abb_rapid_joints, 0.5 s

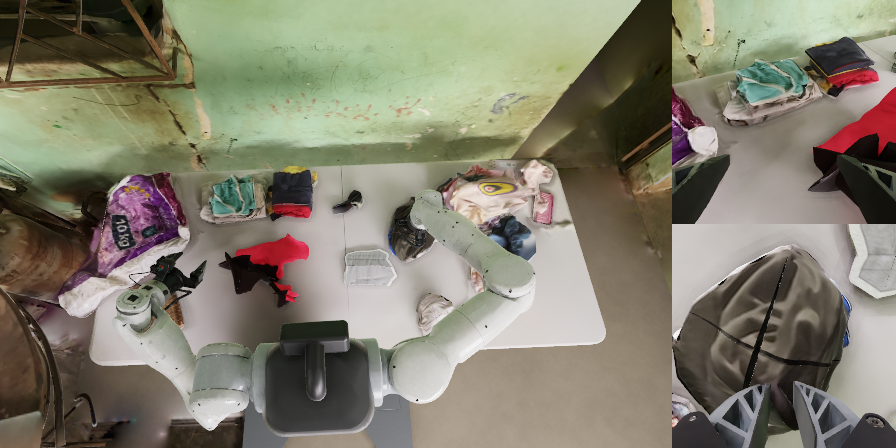R joints 6 -32 -32 -87 -44 -43 35, 467 -316 103, 17 0 -99, 5 100 1, 13. L joints 102 -73 -140 -114 19 37 -83, 349 405 191, 73 -31 -61, -39 -92 -1, 80. Camera -2 -40 1321, 37 -1 -93, -4 -100 -1
T_ROB_R: MoveAbsJ [6.5,-32.0,-32.4,-87.2,-43.6,-42.8,35.3], vmax, fine, tool0;
T_ROB_R: g_MoveTo 13.2;
T_ROB_L: MoveAbsJ [102.4,-72.6,-140.0,-113.7,18.7,37.2,-83.4], vmax, fine, tool0;
T_ROB_L: g_MoveTo 79.6;

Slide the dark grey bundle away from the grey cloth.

T_ROB_R: MoveAbsJ [8.3,-28.9,-36.7,-89.1,-44.1,-40.0,33.6], vmax, fine, tool0;
T_ROB_R: g_MoveTo 0.0;
